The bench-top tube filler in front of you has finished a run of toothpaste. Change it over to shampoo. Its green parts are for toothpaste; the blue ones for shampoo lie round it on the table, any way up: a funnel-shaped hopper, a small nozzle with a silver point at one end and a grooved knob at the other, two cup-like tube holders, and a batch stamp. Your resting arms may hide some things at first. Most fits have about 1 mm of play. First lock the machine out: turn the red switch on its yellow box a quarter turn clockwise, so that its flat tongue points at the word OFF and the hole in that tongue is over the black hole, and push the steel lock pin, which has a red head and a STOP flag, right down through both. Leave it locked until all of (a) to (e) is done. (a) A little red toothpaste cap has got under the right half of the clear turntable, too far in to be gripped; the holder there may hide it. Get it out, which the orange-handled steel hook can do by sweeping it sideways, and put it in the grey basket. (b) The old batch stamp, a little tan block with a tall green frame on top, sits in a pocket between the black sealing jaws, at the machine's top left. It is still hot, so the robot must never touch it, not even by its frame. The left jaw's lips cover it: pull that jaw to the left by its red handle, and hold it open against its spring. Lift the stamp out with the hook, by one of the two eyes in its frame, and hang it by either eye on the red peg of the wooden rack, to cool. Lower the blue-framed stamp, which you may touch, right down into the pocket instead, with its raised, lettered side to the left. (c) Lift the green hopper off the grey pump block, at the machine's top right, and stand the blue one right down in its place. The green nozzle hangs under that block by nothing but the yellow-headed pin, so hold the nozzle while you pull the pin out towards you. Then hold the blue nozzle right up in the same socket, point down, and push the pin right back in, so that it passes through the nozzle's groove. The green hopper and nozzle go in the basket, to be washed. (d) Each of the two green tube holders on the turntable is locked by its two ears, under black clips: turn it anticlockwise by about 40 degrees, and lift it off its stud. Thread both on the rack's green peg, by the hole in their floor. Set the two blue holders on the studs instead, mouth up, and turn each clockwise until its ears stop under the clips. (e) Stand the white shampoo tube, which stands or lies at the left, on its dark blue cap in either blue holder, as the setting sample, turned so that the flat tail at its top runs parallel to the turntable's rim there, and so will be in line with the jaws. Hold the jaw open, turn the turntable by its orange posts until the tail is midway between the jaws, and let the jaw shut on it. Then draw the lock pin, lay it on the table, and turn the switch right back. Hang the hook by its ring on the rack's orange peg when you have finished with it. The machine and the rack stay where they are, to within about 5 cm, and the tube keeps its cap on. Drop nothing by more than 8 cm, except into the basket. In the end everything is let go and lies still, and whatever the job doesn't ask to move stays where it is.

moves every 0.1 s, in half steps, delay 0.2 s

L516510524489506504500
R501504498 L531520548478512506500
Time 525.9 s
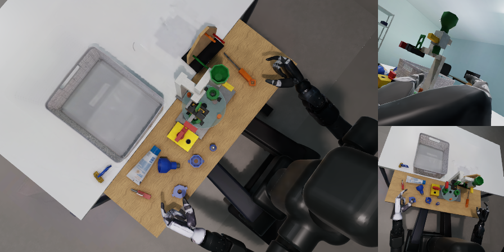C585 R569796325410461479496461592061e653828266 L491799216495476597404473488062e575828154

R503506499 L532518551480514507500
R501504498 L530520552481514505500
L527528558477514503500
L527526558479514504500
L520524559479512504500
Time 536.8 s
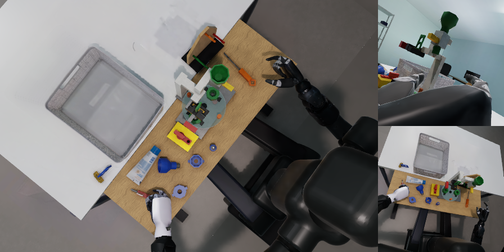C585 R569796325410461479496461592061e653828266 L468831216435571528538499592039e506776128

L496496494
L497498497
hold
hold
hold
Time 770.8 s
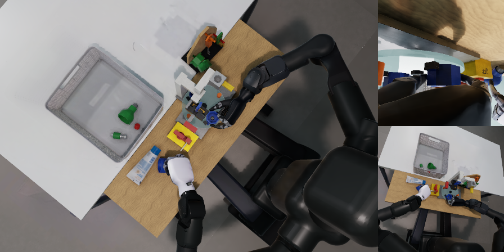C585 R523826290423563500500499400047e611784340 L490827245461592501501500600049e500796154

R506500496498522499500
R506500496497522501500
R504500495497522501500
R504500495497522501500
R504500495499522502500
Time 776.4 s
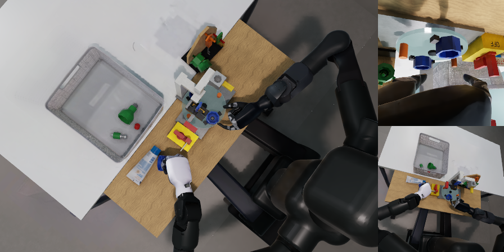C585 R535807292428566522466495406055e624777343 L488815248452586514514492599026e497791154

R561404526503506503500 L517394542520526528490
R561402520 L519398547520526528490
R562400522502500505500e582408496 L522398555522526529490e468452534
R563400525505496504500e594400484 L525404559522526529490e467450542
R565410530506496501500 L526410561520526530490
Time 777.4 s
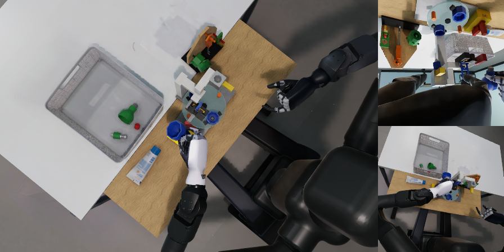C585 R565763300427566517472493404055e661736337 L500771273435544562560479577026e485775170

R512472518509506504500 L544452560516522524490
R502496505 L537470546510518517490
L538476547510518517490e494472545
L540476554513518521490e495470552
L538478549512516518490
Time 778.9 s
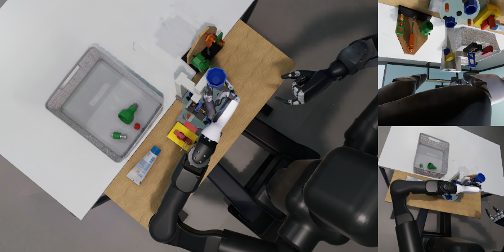C585 R569755303426564522470499404055e670727329 L521754308457494590590498543026e485764203

L510518511501504503490
L509518510
L505520509499502502490
L508518508501502503490
L507514505
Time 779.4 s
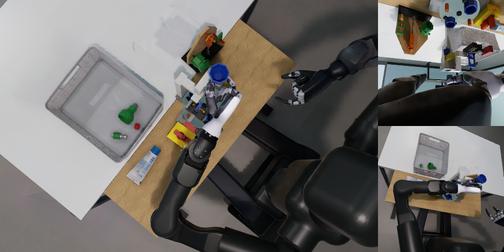C585 R569755303426564522470499404055e670727329 L523756310458492591591500542026e486766206

L505510504
L504506502
L504504502
L504504502
L504504502
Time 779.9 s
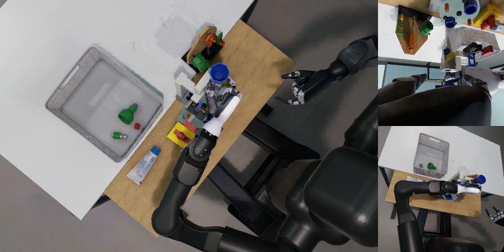C585 R569755303426564522470499404055e670727329 L523758311459491591591500541026e486767207

L504504502
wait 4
L500504500498500499490
L497510501496502498490
L497516501
L497518501
L500516500
L501516498
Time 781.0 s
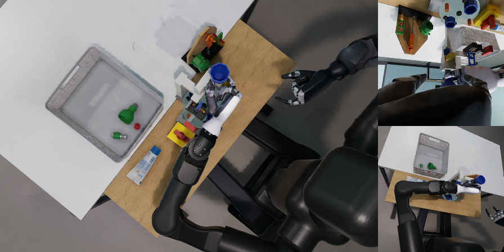C585 R569755303426564522470499404056e670727329 L523760311460492591591500540026e487768207

L501516498
L500516500
L500512500
L500506500
hold
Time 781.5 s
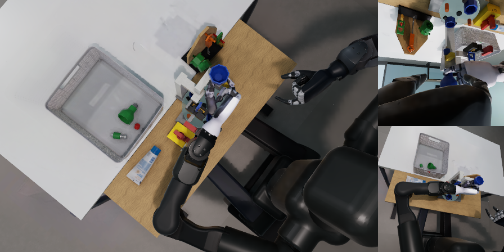C585 R569755303426564522470499404056e670727329 L523763311460492591592500540026e487770206

L500504500
L500504500
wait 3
L502502501500500500527
L502502501500500500527
L500502500499500502517
hold
hold
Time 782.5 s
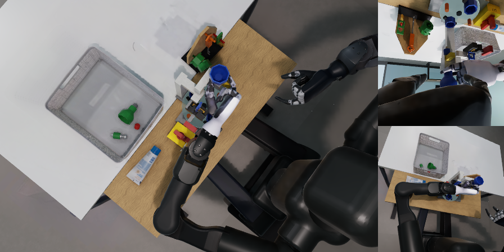C585 R569755303426564522470499404056e670727329 L524764311460493591592500540042e487770206

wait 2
L511500474
L521504446
L513510434495494487516
L498518438491490475516
L490520441490488467508
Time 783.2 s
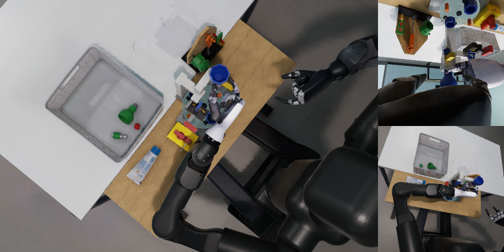C585 R569755303426564522470499404056e670727329 L526765304458495591591498542050e486772201

L484520441490486463500
L479522437489486465500
L476526435489484465500
L470528433490484467500
L468530432489484469500
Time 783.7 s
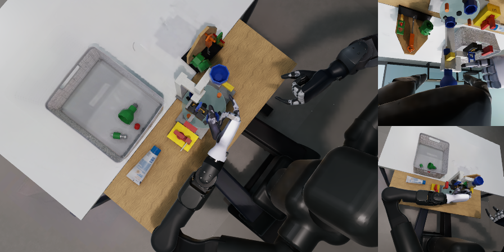C585 R569755303426564522470499404056e670727329 L523770290450517585582477553056e486777188

L472524449492486479500
L472524449493486480500e514524438
L468528443493486475500e517526429
L467530445492486477500
L463534445492482479500
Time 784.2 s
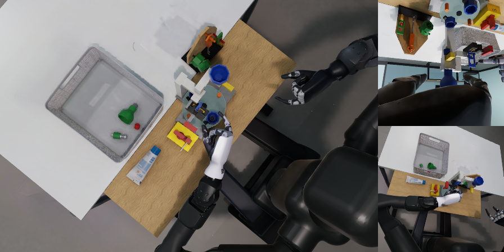C585 R569755303426564522470499404056e670727329 L517776276447534578570465562056e487782173

L460534441492480477500
L466530448493484480500
L466532448492480477500
L462534447492474473500e536532442
L473526462495482482500e533536458
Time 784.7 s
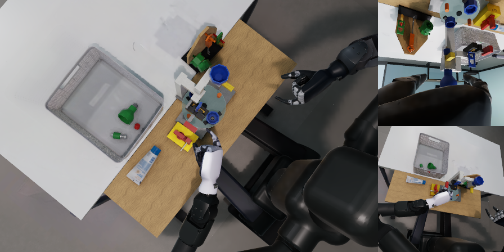C585 R569755303426564522470499404056e670727329 L509783264444548568553457573056e492785159

L477528466497482481500
L472530464496476474500
L472534468496472470500
L475530476497472471500e541560496
L480526485499472471500e547574512
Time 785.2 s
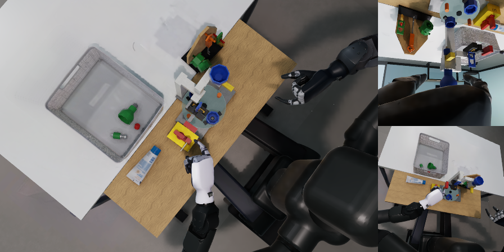C585 R569755303426564522470499404056e670727329 L501789255442561554528452583056e498792152

L485524489502470470500
L487522494503472468500
L487520501505474469500
L485520504504474471500e548570551
L484520506502472470500e556576561
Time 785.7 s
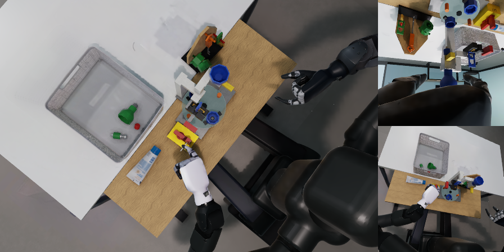C585 R569755303426564522470499404056e670727329 L496796253447575540494450587056e506804157

L483522508506472466500
L483522510506474466500
L479526508505476467500e544544560
L478524510505478467500e548544564
L475532507505476463500
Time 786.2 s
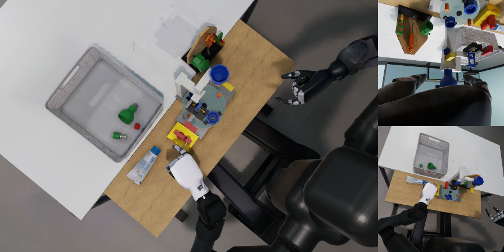C585 R569755303426564522470499404056e670727329 L491801254460586530463455581056e514816169

L473534506505478463500
L466536503504480465500e530520546
L460538498502482464500e530520546
L453544493503482462500
L445548487503484462500
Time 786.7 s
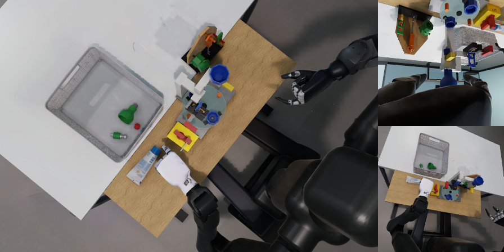C585 R569755303426564522470499404056e670727329 L483810254482595527437468571056e521822179

L462530488501490477500
L459526484500490480500e502500516
L456530485501492477500e497498516
L458534486502492475500
L464526487500494480500
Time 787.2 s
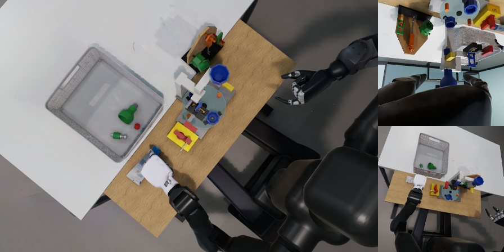C585 R569755303426564522470499404056e670727329 L473819251503596527426484565056e522822182

L468520488499496487500
L472516488498496488500
L478514490499496491500
L482510492501498494500
L485508494501498494500
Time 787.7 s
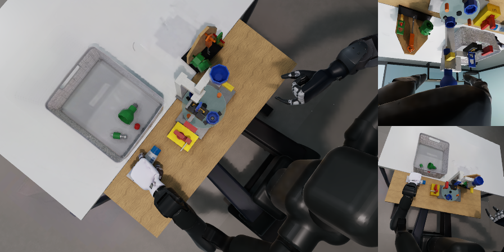C585 R569755303426564522470499404056e670727329 L467825249515595527422495562056e519821183

L486506492501498494500
L485506494501498494500
L483508493501498494500
L487504494
L493500495
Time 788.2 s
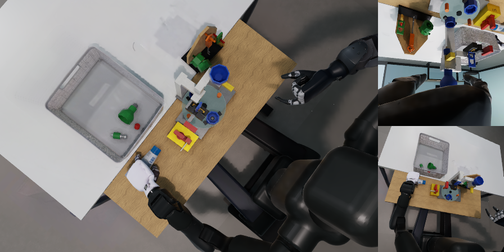C585 R569755303426564522470499404056e670727329 L464828248521594527421499562056e518820183

L496498498
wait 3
L502516501
L507536505498500499500
L510550507
L511552509
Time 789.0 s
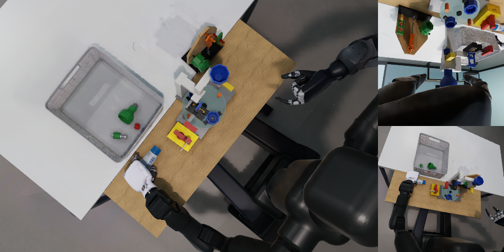C585 R569755303426564522470499404056e670727329 L462830248519594528421498561056e518820182

L508534506
L508518501
L504506502
L504504502498500499460
L504504502498500499460
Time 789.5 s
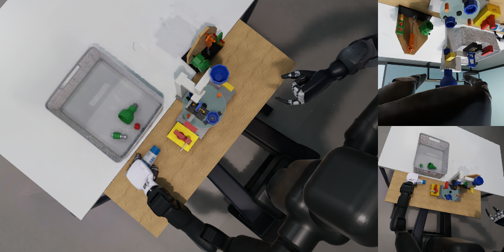C585 R569755303426564522470499404056e670727329 L463836248521594527421500561056e520822182

L504502502500500500461
L504502502500500500461
L504502502500500500461
L502484501
L498466499
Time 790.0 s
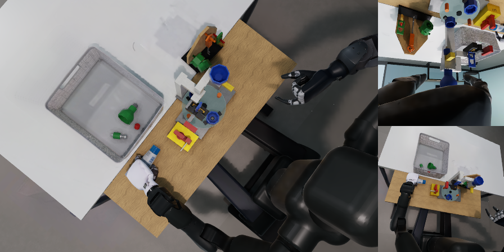C585 R569755303426564522470499404056e670727329 L463836249520594527421500561043e520821183

L494456499
L491448501
L492464499
L492480499
L493492497
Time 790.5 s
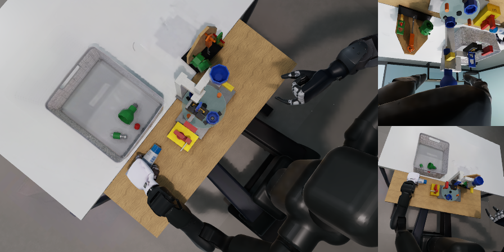C585 R569755303426564522470499404056e670727329 L464830249522594526421501562043e518820184

L494492498
L496494498
L498496499
hold
hold
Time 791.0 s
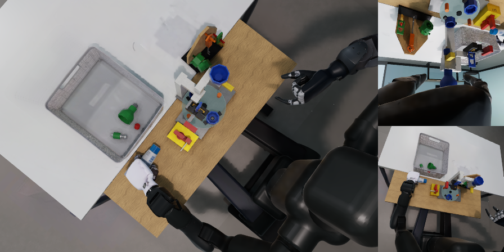C585 R569755303426564522470499404056e670727329 L464829249521594527421500561043e518820183

hold
L516478503503510512490
L534454508504520526490
L543444507504524532490
L544446508504524532490
L543446507506524531490e491494459
L543446507506524531490e485488454
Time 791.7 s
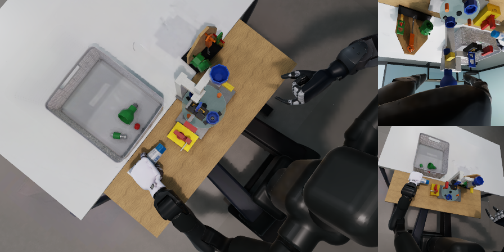C585 R569755303426564522470499404056e670727329 L470818250507596528432484571043e518820180

L539448501504524532490
L540448502504526532490
L541448505504526532490
L541448507504524532490
L543452507504526532490e476476470
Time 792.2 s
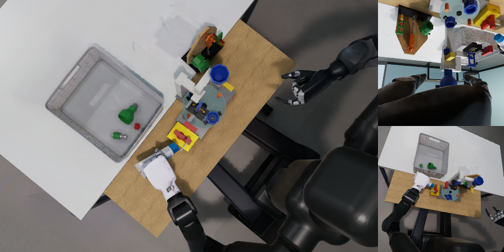C585 R569755303426564522470499404056e670727329 L481804252488593534456464582043e515817172

L544454508504526530490e474474469
L543460506502526531490
L547460507502528531490
L548464510502526531490
L547466512502526531490
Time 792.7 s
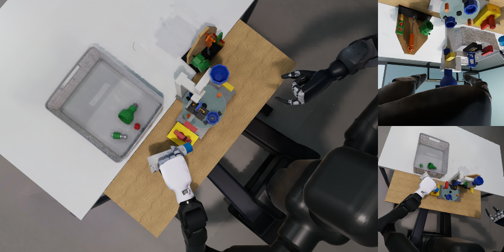C585 R569755303426564522470499404056e670727329 L492792254473587541486454588043e510813167

L550472515501526533490e473472491
L550474515501524533490e468468493
L554480517499524532490
L554482521498526534490
L554488526498524534490e469468517
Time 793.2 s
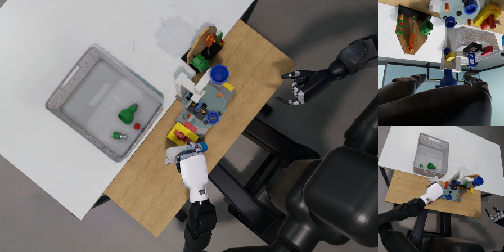C585 R569755303426564522470499404056e670727329 L504786257460577549517454587043e505807167

L554490526498524534490e465464520
L554498526497524533490
L550498530498522534490
L550504537499524532490e475474537
L549508538499524532490e473468538
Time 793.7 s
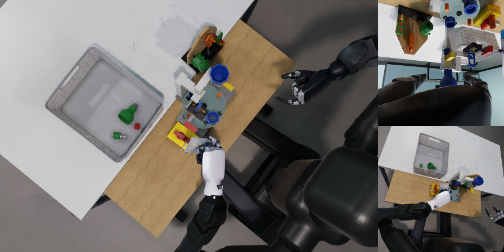C585 R569755303426564522470499404056e670727329 L515784263448565556545466582043e499802172

L540518539497522533490
L535522541498522534490
L530528546501522533490
L525534548502522531490e487482525
L516544548503522529490e484476517
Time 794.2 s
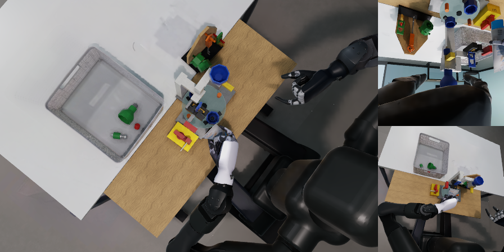C585 R569755303426564522470499404056e670727329 L524787273442546567568483571043e496798179

L507548549504522532490
L499536528500510520490
L495534522499508513490e488480508
L497530527504510515490e483472510
L489536526501508518490
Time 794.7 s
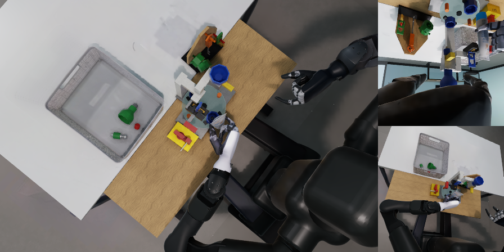C585 R569755303426564522470499404056e670727329 L527795282444531577580495560043e494796182

L491530520500508515490
L497516512501504507490
L497514507e485476509
L497516507e483472508
L493520506498502506490
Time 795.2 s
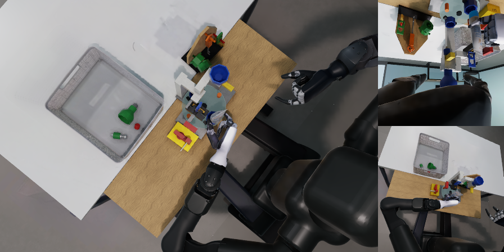C585 R569755303426564522470499404056e670727329 L525800287445525580582500557043e492793184

L491518505
L494516504
L496516505
L498514504e496492505
L499510502e496492505
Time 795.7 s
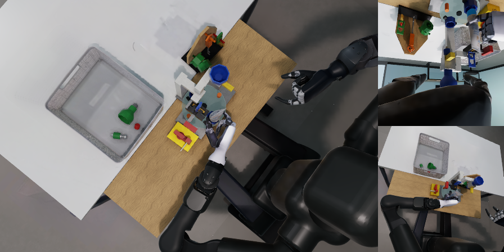C585 R569755303426564522470499404056e670727329 L523803288445524580583503556043e491790185

L499504502
hold
hold
hold
hold
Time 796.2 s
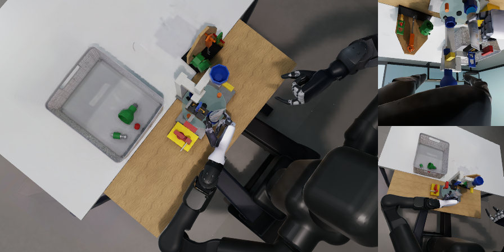C585 R569755303426564522470499404056e670727329 L523805288445524580583503556043e490789186

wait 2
L498502504500498496490
L495502507500494489490
L496512505501496494490
L501518503
L504522500
L505518498
L505524498
